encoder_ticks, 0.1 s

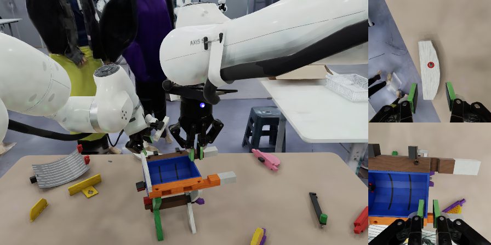R joints 42 10 -6 -98 1 108 20, 489 -34 198, 0 2 -100, 31 -95 -2, 17. L joints -30 30 11 -97 -13 151 101, 726 135 78, 37 -18 -91, -85 33 -41, 48. Camera -90 -28 567, 90 3 -44, 3 -100 -2
2528,2162,1984,934,2062,3278,2275,17,1706,2385,2170,945,1899,3771,3195,48

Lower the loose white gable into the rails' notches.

2528,2162,1984,934,2062,3278,2275,17,1702,2405,2174,966,1909,3766,3186,48
